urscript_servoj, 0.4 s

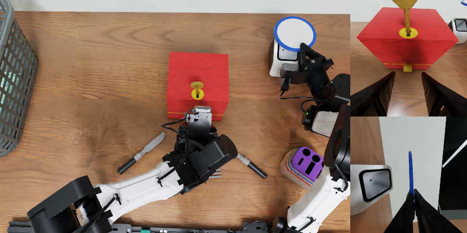R joints -19 120 51 69 -34 -89, 512 -341 158, 97 23 0, 0 0 100, 5. L joints -58 94 52 -8 -43 -42, 291 -28 126, 83 -6 -56, -6 -100 1, 51. Camera 27 26 893, 35 1 -94, 0 -100 -1
servoj([-0.3314, 2.0858, 0.8965, 1.1965, -0.5935, -1.5549]) # right
rq_move(242) # right
servoj([-1.0154, 1.6479, 0.9070, -0.1447, -0.7566, -0.7267]) # left
rq_move(112) # left

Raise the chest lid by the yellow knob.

servoj([-0.3310, 2.0892, 0.9032, 1.2053, -0.5874, -1.5587]) # right
rq_move(255) # right
servoj([-1.0131, 1.6484, 0.8919, -0.1412, -0.7556, -0.7272]) # left
rq_move(114) # left
